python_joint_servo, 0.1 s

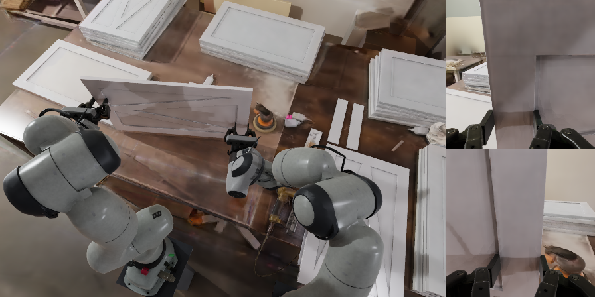R joints 12 36 31 -120 -150 119 150, 609 144 170, 95 24 -18, 25 -97 1, 52. L joints 55 3 3 -142 -126 125 151, 442 725 284, 95 25 -19, 26 -97 1, 52. Camera -43 -15 1203, 44 17 -88, 36 -93 0
right.servo_j([0.210, 0.628, 0.546, -2.091, -2.622, 2.076, 2.613])
right.gripper.move(0.052)
left.servo_j([0.958, 0.046, 0.049, -2.486, -2.201, 2.184, 2.638])
left.gripper.move(0.052)

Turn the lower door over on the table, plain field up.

right.servo_j([0.214, 0.619, 0.547, -2.090, -2.687, 2.053, 2.638])
right.gripper.move(0.011)
left.servo_j([0.965, 0.031, 0.055, -2.487, -2.242, 2.147, 2.660])
left.gripper.move(0.011)
